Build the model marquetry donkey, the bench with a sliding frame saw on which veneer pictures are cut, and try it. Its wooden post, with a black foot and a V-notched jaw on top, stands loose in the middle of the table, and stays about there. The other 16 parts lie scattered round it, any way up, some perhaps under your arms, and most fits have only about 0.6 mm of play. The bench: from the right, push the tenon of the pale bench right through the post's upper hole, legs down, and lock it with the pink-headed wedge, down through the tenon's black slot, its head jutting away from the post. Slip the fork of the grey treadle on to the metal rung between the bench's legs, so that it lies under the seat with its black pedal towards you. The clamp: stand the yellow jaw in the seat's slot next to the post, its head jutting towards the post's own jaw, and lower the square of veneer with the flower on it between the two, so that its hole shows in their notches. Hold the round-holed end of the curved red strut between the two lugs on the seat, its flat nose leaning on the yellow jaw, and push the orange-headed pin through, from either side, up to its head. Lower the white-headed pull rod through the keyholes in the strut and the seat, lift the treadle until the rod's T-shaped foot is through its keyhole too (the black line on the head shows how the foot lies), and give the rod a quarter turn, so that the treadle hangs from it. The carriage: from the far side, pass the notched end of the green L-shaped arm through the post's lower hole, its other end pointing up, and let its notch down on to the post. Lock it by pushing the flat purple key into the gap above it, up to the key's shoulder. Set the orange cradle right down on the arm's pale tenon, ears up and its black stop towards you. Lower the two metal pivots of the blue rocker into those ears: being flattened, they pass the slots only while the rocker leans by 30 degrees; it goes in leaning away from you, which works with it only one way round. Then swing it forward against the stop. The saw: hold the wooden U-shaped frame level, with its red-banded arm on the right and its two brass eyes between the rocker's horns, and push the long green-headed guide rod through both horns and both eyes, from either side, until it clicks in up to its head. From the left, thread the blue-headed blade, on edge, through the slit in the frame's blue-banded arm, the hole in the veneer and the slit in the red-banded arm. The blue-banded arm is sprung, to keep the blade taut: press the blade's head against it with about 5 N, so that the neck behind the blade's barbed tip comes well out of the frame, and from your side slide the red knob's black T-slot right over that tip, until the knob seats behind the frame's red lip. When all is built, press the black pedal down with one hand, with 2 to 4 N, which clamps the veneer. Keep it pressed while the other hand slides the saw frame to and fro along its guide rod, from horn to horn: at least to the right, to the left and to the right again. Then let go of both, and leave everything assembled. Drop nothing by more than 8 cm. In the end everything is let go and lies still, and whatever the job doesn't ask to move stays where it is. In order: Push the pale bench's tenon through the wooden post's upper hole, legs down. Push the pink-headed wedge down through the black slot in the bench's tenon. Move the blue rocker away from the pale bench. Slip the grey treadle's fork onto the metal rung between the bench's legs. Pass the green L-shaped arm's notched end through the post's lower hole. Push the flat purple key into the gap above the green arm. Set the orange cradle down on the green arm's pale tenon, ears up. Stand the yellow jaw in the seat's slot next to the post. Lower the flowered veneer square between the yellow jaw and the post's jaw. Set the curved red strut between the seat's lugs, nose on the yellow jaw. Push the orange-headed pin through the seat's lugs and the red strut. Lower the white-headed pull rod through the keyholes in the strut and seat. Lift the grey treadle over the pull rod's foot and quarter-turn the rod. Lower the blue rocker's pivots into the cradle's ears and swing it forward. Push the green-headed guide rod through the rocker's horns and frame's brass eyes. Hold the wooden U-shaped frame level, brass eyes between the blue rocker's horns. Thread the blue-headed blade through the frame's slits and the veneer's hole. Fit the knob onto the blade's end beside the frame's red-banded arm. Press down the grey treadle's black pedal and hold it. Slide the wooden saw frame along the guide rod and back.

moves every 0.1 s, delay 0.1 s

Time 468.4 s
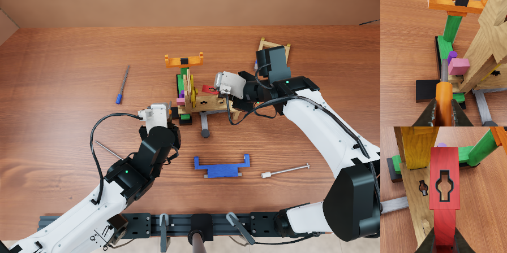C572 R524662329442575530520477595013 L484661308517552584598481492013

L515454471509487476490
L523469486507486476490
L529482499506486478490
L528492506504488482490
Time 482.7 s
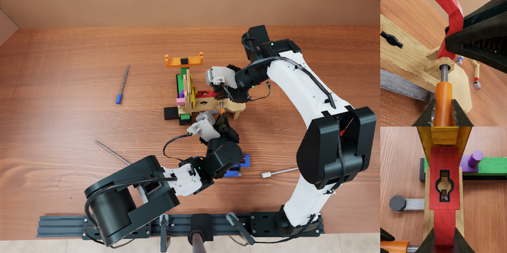C572 R519666329440580495491500600013 L525674318523530593571430505013

hold
hold
hold
hold
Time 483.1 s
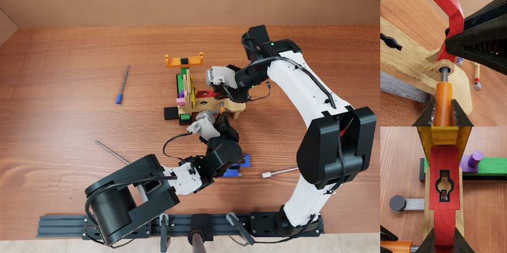C572 R519666329440580495491500600013 L525674318523530593571430505013

hold
R501500500499500500523 L500500499
R501500500499500500523 L500500500
R500500500500500500516 L500500501
hold
L500500503
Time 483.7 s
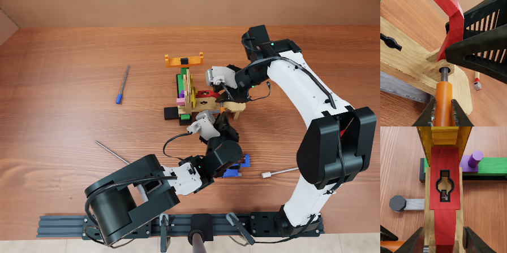C572 R519666329440580495491500600035 L525674318523530593571430505013

L500501505
L500501506
L499500506
L499500506
L500500506
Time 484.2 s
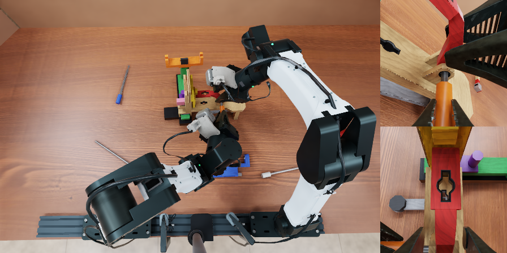C572 R519666329440580495491500600035 L525674320522530593571430505013

L500500506
L500500506
L499500506
L499500507
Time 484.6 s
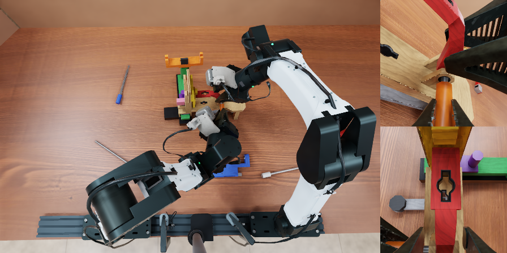C572 R519666329440580495491500600035 L525674321522530593571430506013

L500500505
L500500503
hold
hold
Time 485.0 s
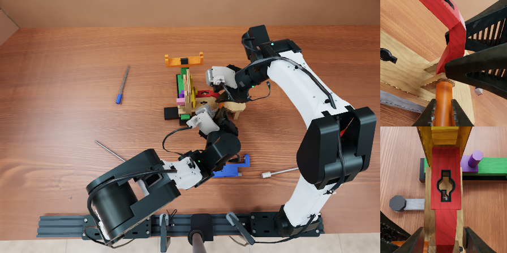C572 R519666329440580495491500600035 L525674323522530593571430506013

hold
L500500501501500500523
L500500501501500500523
L500501500501500500516
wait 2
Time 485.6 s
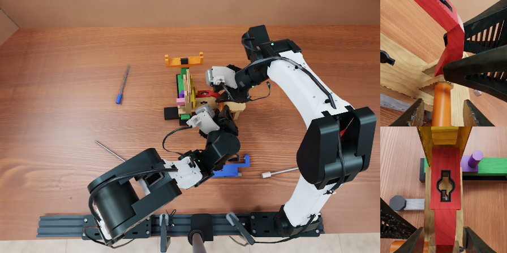C572 R519666329440580495491500600035 L525674323523529593571429505035

hold
hold
hold
R504492500 L496498492
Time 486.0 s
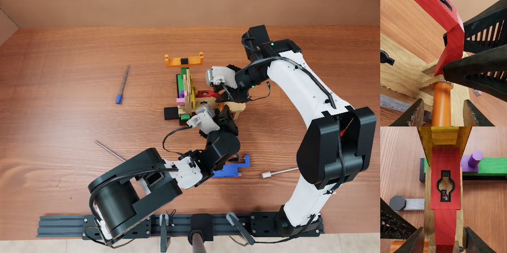C572 R519666329440580495491500600035 L525674323523529593571429504035

R508484500 L494494485
R516473503502502501500 L490490476499500501500
R523464508505504503500 L489484468500501501500
R533467507508510507500 L500479470500507503500
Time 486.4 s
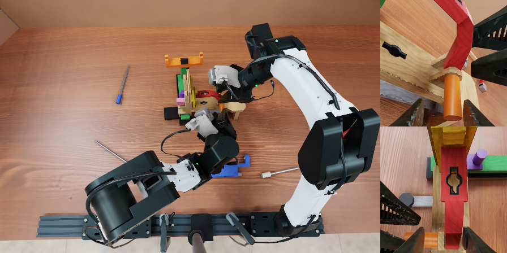C572 R523661328441580494494503600035 L523674318523531592574432504035

R537473504510515510500 L508483475500512507500
R538484494508518512500 L515489478500516510500
R535492486505519514500 L520493477499520513500
R533498484503519515500 L523495476499522514500
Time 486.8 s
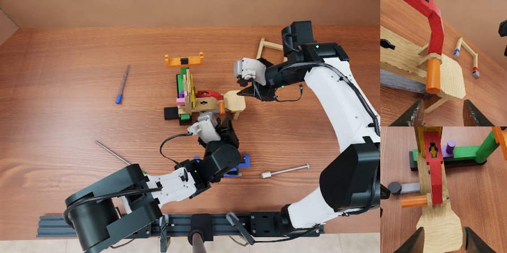C572 R537653329435574518512487598035 L527671312531535589580440496035

R532498484502519516500 L526492477500523513500
R532498485502519516500 L529490478500524513500
R531499485502519517500 L531488479501524512500
R531499485503519517500 L534484479502524510500
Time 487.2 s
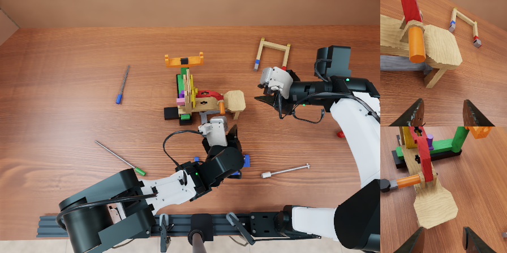C572 R551651325433563540535480591035 L532674306541544580587455480035

R531499485503519517500 L534484479502524510500
R532498484503519518500 L533486478501524511500
R532498484503518518500 L533487478501524510500
R532499483503518519500 L533488478501525510500
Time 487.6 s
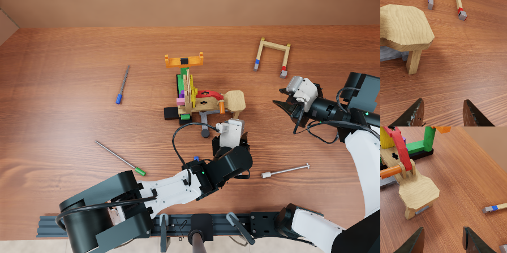C572 R562650321437551558555477580035 L539675302549551570587467464035

R531500483504517519500 L532490477501525510500
R531501482504517519500 L531494476501525511500
R531502482504517519500 L530498475500525511500
R532503483504517519500 L530502475500525512500
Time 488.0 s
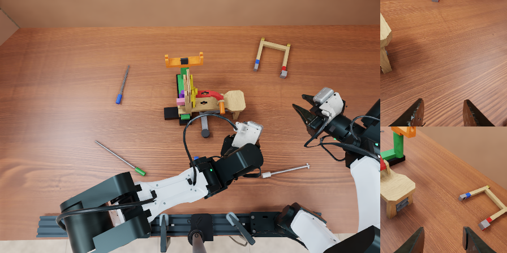C572 R578648316449534579576476560035 L548674296557559557579479443035

R532504483504517520500 L529505475499525513500
R532505482503517521500 L529505475499525512500
R532506482503517522500 L529504474499525511500
R532505480503516523500 L529505474500524511500
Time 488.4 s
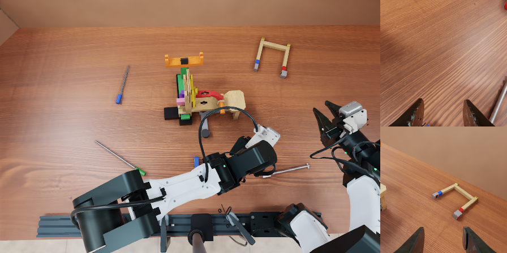C572 R592647311465518592589477539035 L555677291557570543567490427035

R531505478503516524500 L529506474500525511500
R527506475503515525500 L528507474499524511500
R522507475503513526500 L526507476499523511500
R514510481500509524500 L521503480499518507500
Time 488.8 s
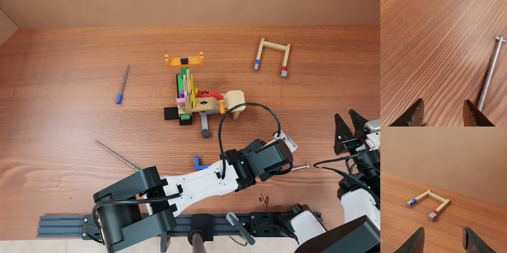C572 R603643304482503598597482518035 L562681285554579530551498414035

R506513490497504521500 L519503481499517506500
R501512496497501515500 L517504481499516506500
R500510498498500510500 L517506481499516506500
R500510498498500508500 L513504483499512504500
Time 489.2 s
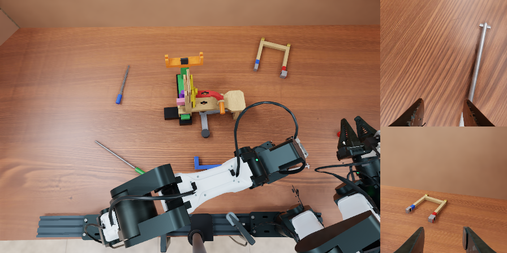C572 R604644302485501599599495515035 L566684282550584522538501407035

R500510498498500506500 L511502484499511503500
R500510498498500505500 L510501485498510503500
R500507499498500504500 L510501486498510503500
R500504499 L510502485498509503500
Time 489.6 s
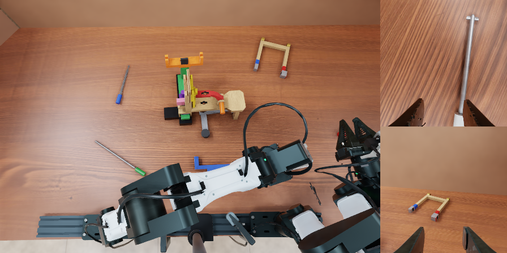C572 R604646301485502599599499515035 L568686280548586517529503404035

R500502500 L510502485498509503500
L510502484498509502500
L508501486498507501500
L505500488498505501500
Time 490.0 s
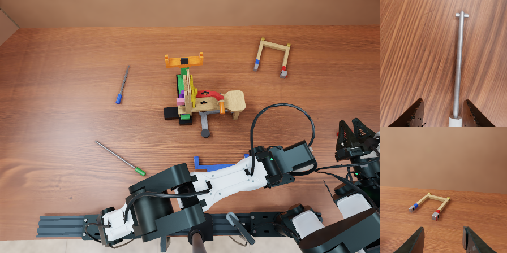C572 R604646301485502599599500515035 L570687278546588514523503403035

L504499490498504500500
L504498491498503500500
L504498491498503500500
L504498491498502500500
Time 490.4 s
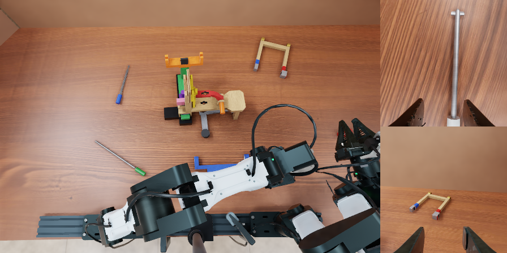C572 R604646301485502599599501515035 L570687277546588513521503402035

L503498493
L502500495
L501500498
hold
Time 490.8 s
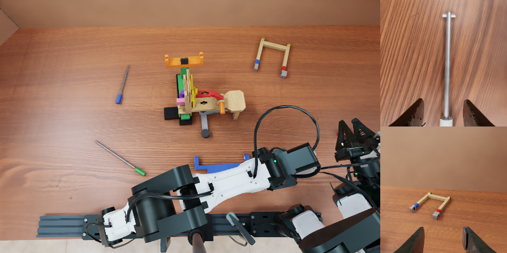C572 R604646301485502599599501515035 L571687275546588511519502402035

hold
hold
L503506500
L505512500499500499500
L507518500
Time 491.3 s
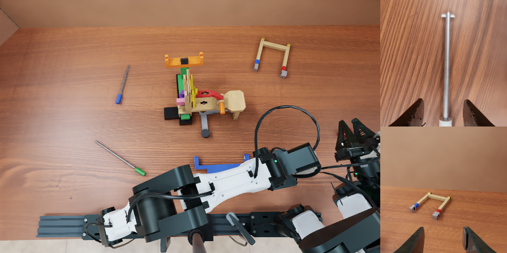C572 R604646301485502599599501515035 L572688275546588510519502402035

L508519500
L507518501
L508514501
L508509502
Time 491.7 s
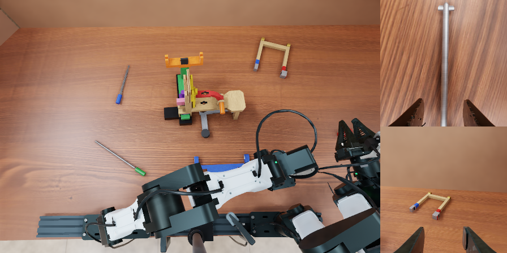C572 R604646301485502599599501515035 L573695275545589509519501402035

L508506502
L507505502
L505503502
L505504501
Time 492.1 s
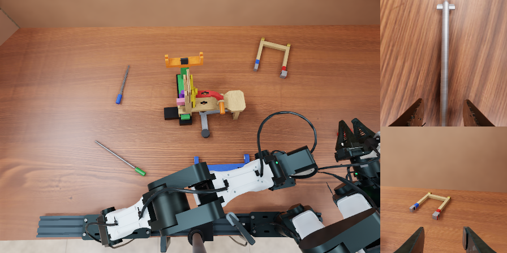C572 R604646301485502599599501515035 L575698276545589509518501402035

L506504502
L506505502
L504504501
L503501501
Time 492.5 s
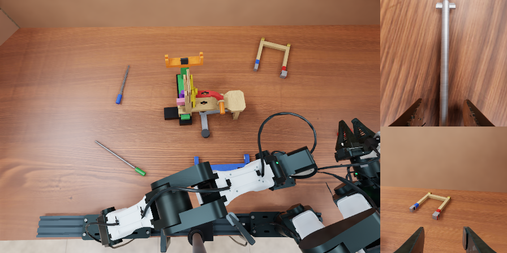C572 R604646301485502599599501515035 L576700276545589509518501402035

L503499501
L503498501
L503499501
L502499501
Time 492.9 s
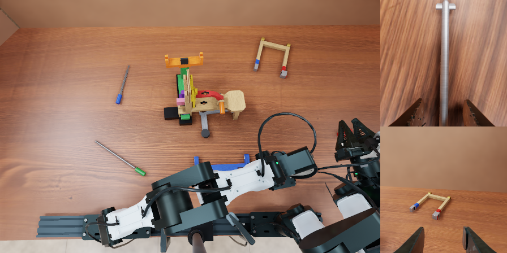C572 R604646301485502599599501515035 L576699276546588510518501402035

hold
hold
hold
L500500500500500500465
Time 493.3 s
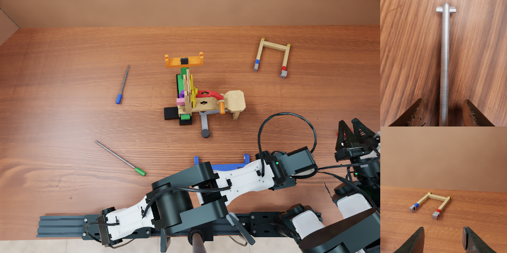C572 R604646301485502599599501515035 L576699276547588510519501402035

L500500500500500500465
L500500500500500500488
L500500500500500500495
L500500500500500500495
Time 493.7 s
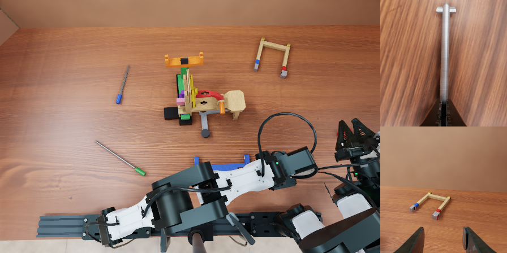C572 R604646301485502599599501515035 L576699276547588510519501402006

L500500500500500500495
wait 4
R500500500500500500506 L500489500
R500500500500500500506 L500479500
L497470501499499500495
L495463503498498499495
L484457506494494498495
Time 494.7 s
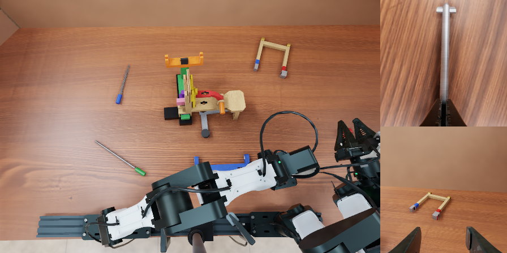C572 R604646301485502599599501515041 L575698275542590508519500402006

L475451510490491496495
L478454511491491495495
L468461511489489497495
L459471506486488500495
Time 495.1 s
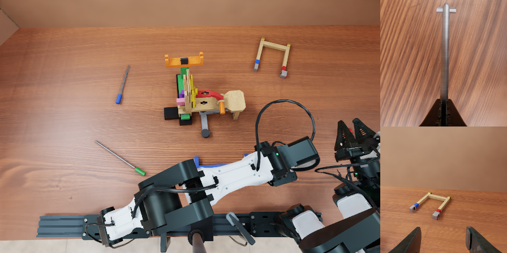C572 R604646301485502599599501515041 L571688277544590504526492404006

L461478502487490501495
L462474503486488499495
L459472501485487499495
L463475499487489499495
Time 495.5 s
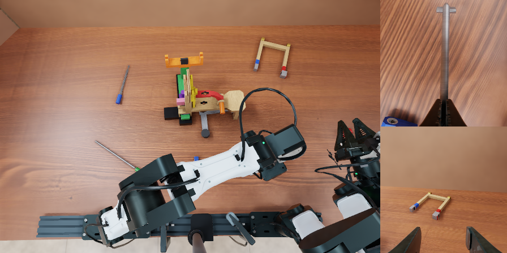C572 R604646301485502599599501515041 L558684278541591496539478411006

L463474498486489499495
L459475495484488499495
L464479494487490499495
L463477494486488499495
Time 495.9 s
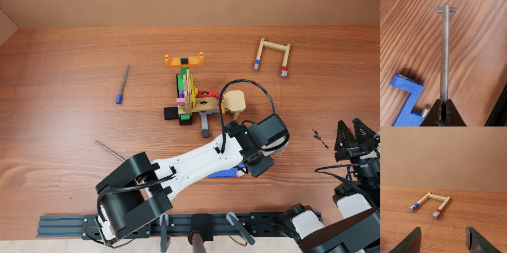C572 R604646301485502599599501515041 L547678278541590488550467420006

L459477490484487499495
L465481491487489499495
L466480491486488499495
L464481487484487499495
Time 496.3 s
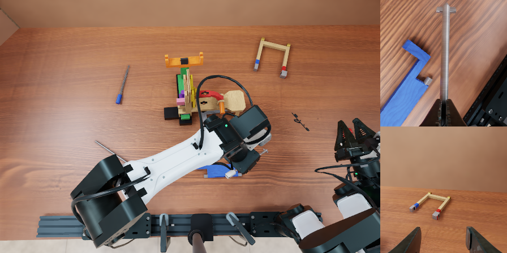C572 R604646301485502599599501515041 L538674277542589482559458431006

L459481486481484500495
L460479486481483499495
L464480485480483499495
L466482484480483499495
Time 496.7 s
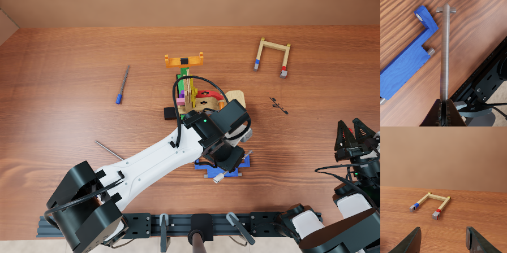C572 R604646301485502599599501515041 L527669274545585473570448451006

L470483485479482499495
L471484485479482499495
L475484486479482499495
L476484486479482499495
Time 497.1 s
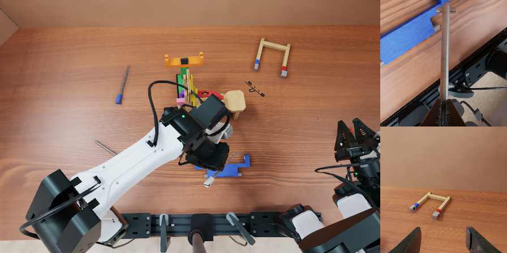C572 R604646301485502599599501515041 L519665271550580466577441476006

L480484488479482499495
L482485489479482499495
L484485491479482499495
L485486492479482499495
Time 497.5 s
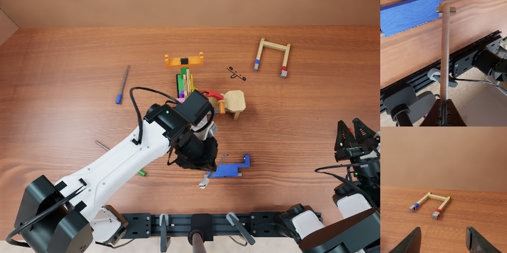C572 R604646301485502599599501515041 L515662270556573460580440503006

L487485494479482499495
L488485495478482499495
L490485497478482499495
L491485499478482499495
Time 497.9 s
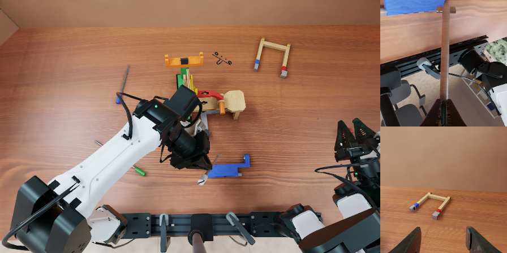C572 R604646301485502599599501515041 L513659271563565458578444529006

L492485500477482499495
L493486502477482499495
L494486504477483499495
L495486506476483499495
